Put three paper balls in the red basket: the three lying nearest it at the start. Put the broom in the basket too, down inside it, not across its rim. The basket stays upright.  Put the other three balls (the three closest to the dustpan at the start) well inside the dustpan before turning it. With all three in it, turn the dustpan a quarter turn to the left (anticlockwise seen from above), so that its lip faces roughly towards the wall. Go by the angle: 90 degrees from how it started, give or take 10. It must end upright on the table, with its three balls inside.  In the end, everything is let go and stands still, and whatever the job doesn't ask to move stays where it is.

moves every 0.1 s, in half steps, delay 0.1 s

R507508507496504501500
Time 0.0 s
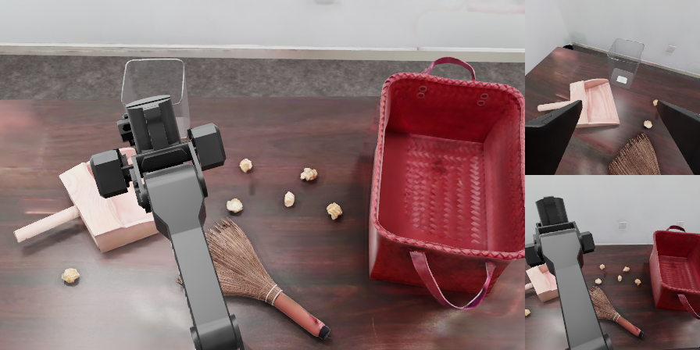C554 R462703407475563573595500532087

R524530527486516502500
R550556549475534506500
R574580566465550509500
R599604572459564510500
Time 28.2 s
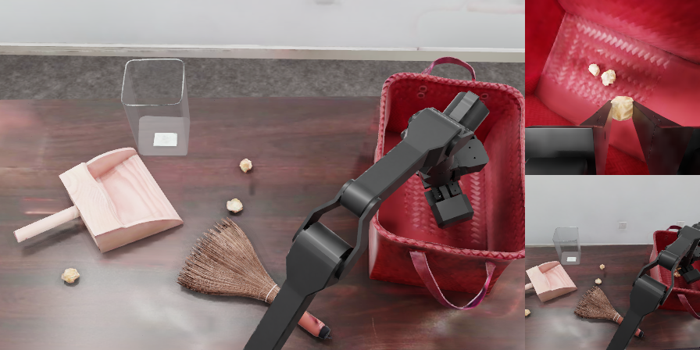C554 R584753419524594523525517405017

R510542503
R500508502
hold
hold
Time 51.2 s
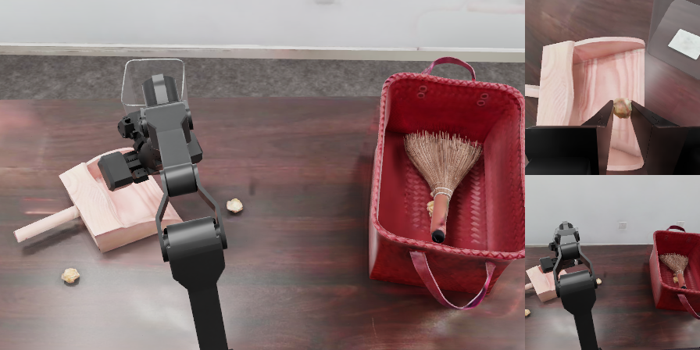C554 R440756431455587519578528556015

R490504499
hold
hold
hold
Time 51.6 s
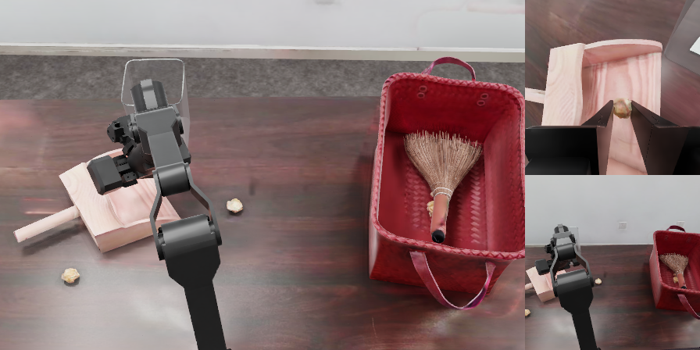C554 R440757431454587519578529556015

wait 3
R494506501
R490514501
R488518504
R488518504502500498490
R488520504
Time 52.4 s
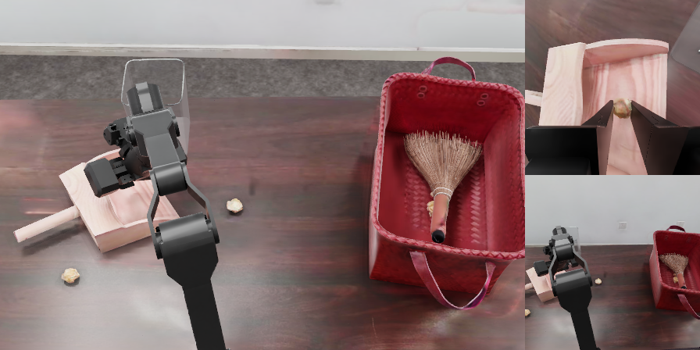C554 R438759432454587519577529557015

R488520504
R488520504
R490520503
R492518503
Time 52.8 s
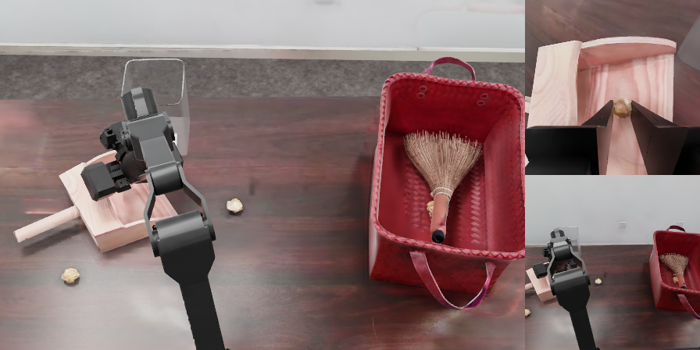C554 R435763433455587520577528557015

R492514501
R496508501500500500524
R498502500500500500524
R500500500500502500522
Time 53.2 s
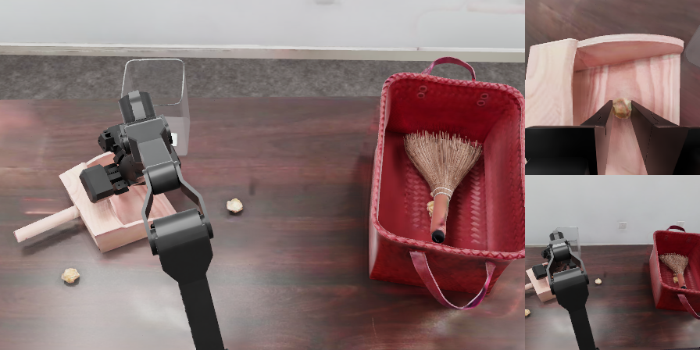C554 R434765433455587520577527557027

hold
hold
hold
hold
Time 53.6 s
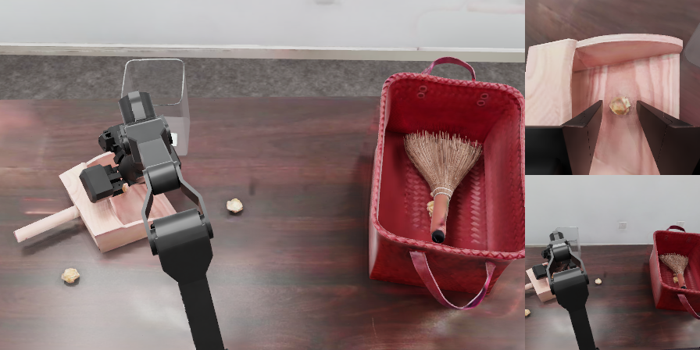C554 R434765433455587520578527557039

hold
R513482492
R525458488
R514428474506498497513
R500410462509498493513
R470408450511498492507
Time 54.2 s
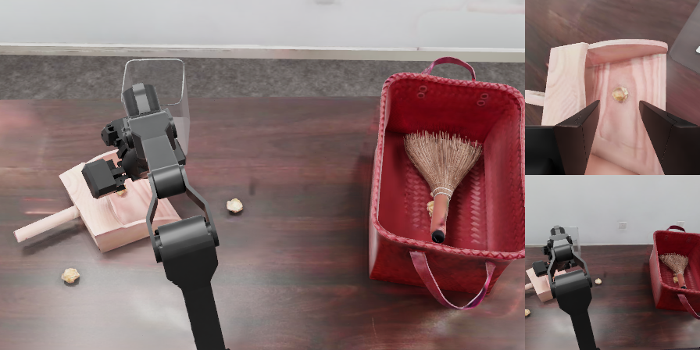C554 R437755430456587522578525557050

R454418446509498493500
R439424444509496495500
R435428445509496495500
R445444457505498495500
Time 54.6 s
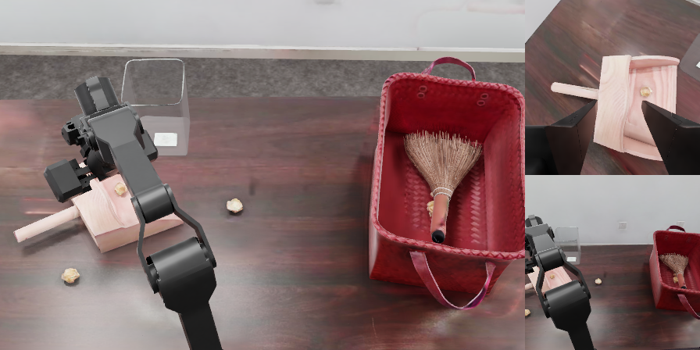C554 R426737418460588527577516562051

R459458470504500497500
R482480486
R493494495
hold
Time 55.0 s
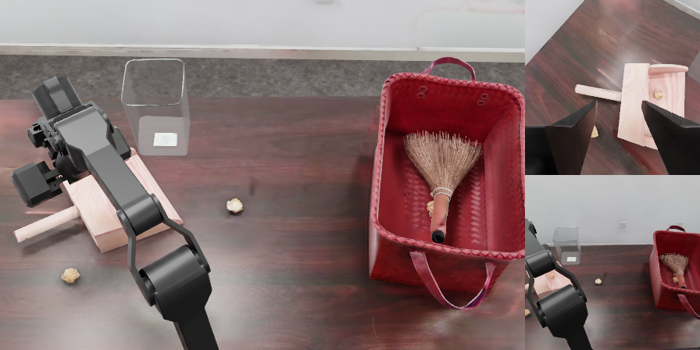C554 R420732414461588528577514562051

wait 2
R499502496
R496516484502500498500
R489534465501500496500
R487548449503500493500
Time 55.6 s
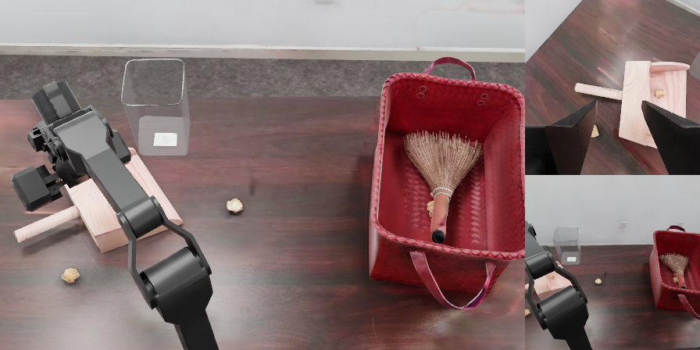C554 R420734412462588529577513562051

R489556439505498493500
R492564428505498495500
R499570421505498495500
R507570420505498495500
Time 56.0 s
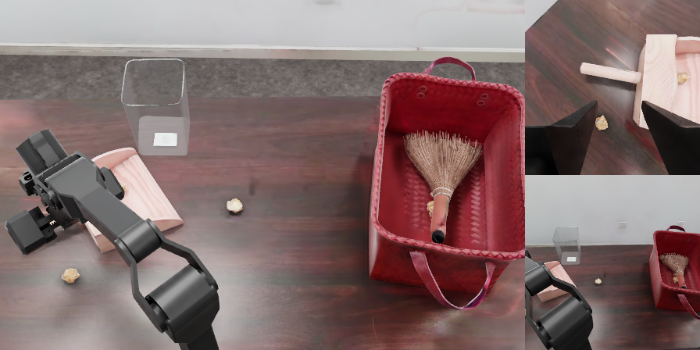C554 R418747397466588532577507564051

R511564426505498495500
R513552437506498497500
R515542451506500497500
R512526470
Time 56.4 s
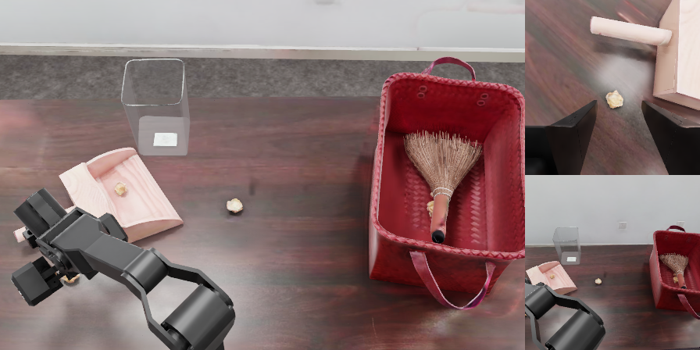C554 R420758383468588535576502565051

R504512487
hold
hold
hold
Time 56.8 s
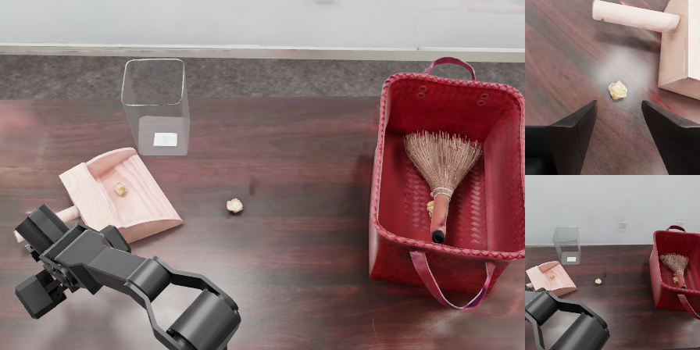C554 R421759382468588536576501565051

hold
R500500502498500498500
R496500503494500489500
R489498506489502479500
R489500506486504474500
R493500505484504472500
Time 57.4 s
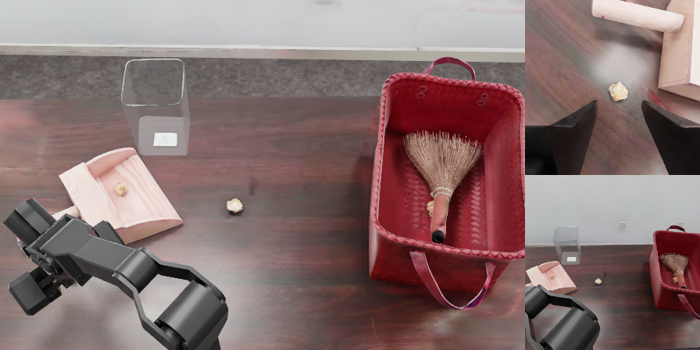C554 R420759383477592531576497564051

R494498503486502474500
R496498503491502483500
R498500500497500492500
hold
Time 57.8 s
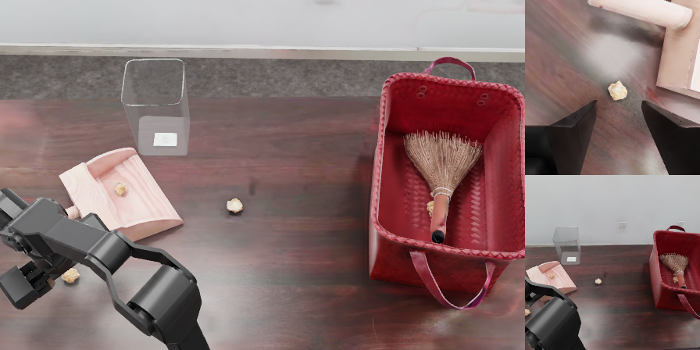C554 R419759384491597524577491563051

hold
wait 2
R498510502
R499518504
R499524506
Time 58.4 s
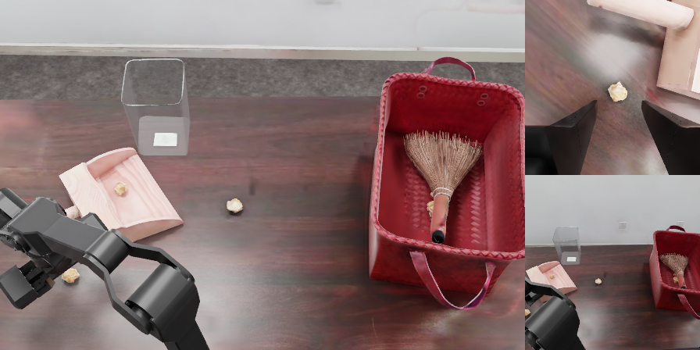C554 R418760384491597524577491563051

R497524507
R497524507
R497522507
R499524506
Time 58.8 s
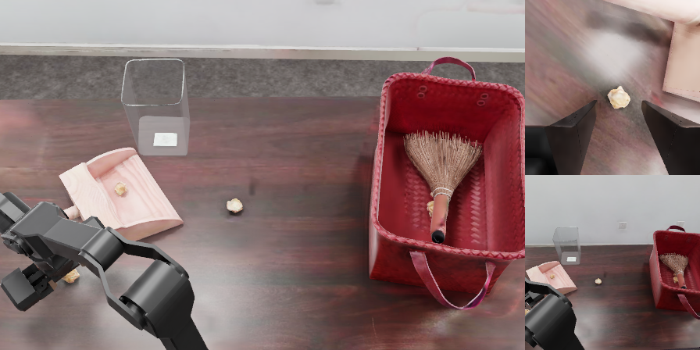C554 R418765385491597524577491563051

R499524504
R499518504
R500514502
R500508500500500500460
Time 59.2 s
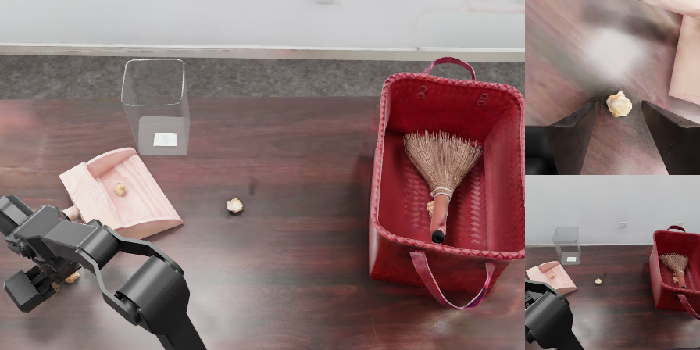C554 R418768386492597524577491563051

R500504500500500500460
R500500500500500500463
R500502498498500500482
R500500500500500500483
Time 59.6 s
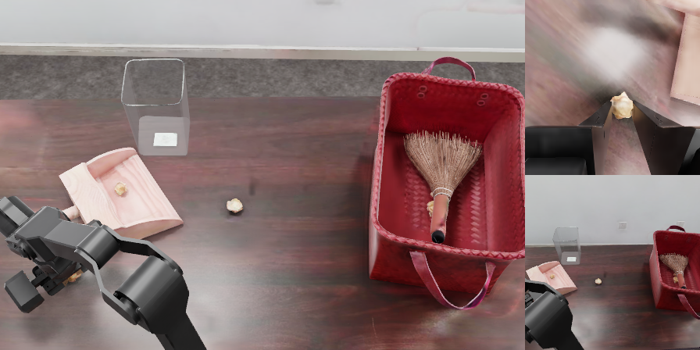C554 R418769386492597524577491563018

R500500498500498500483
R500502500500500500483
R500480500
R500456500498500502490
R500428500493498507490
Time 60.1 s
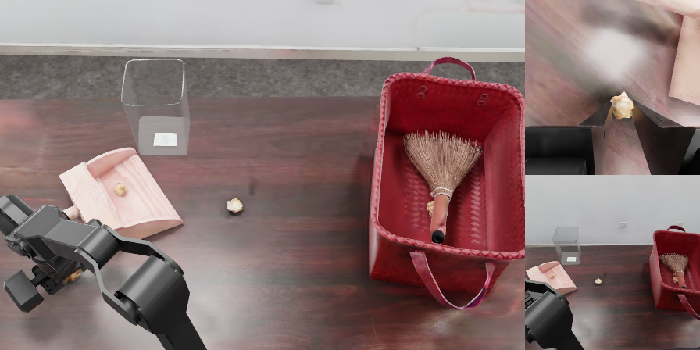C554 R418765386491597524577491563018

R500412500488498512490
R512410516486500512490
R521416533488502512490
R532426550490504512490
